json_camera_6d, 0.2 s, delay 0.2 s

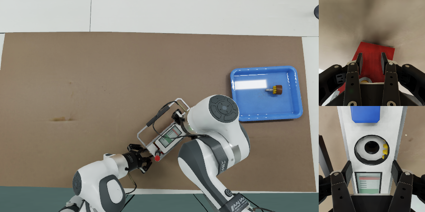R 91 93 714, -16 25 96, 66 74 -8, 63. L -45 218 797, 61 -6 79, -57 -73 39, 37. Camera 867, 0 -11 -99
{"right": {"position": [0.091, 0.093, 0.714], "rotation": [0.731, -0.622, 0.280, 0.664, 0.743, -0.083], "gripper": 0.063}, "left": {"position": [-0.045, 0.218, 0.797], "rotation": [-0.548, 0.686, 0.478, -0.570, -0.725, 0.387], "gripper": 0.037}}

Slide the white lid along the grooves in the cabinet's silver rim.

{"right": {"position": [0.074, 0.108, 0.714], "rotation": [0.741, -0.610, 0.281, 0.652, 0.753, -0.085], "gripper": 0.023}, "left": {"position": [-0.045, 0.218, 0.797], "rotation": [-0.547, 0.686, 0.480, -0.569, -0.725, 0.387], "gripper": 0.036}}
